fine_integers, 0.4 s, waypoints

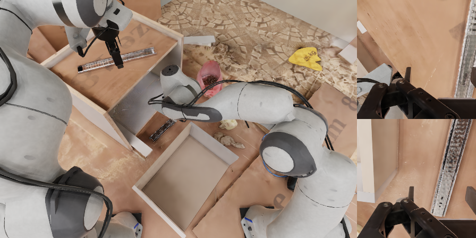R 535 59 136, -5 -7 -100, 61 79 -8, 72. L 581 275 508, 8 3 -100, 93 36 8, 81. Camera 87 81 984, 45 -4 -89, -5 -100 2
53514,5911,13590,-10037,-29503,1210,7199,58130,27500,50830,17544,25482,1061,8095

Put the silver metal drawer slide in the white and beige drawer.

54521,9527,5401,-12342,-28848,86,7225,65215,30335,51065,17933,25115,563,8025
